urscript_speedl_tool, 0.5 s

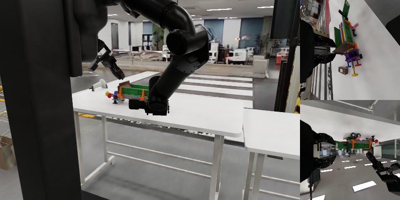R 39 278 1103, 4 -1 100, 2 -100 -1, 41. L -188 236 1390, 51 80 31, -65 13 74, 24. Camera 412, 0 27 96, 100 0 0

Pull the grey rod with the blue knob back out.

speedl(in_tool([0.000, 0.000, 0.000, 0.00, 0.00, 0.00]), a=5) # right
rq_move(149) # right
speedl(in_tool([0.050, 0.157, 0.090, -0.52, 0.46, -0.47]), a=5) # left
rq_move(203) # left
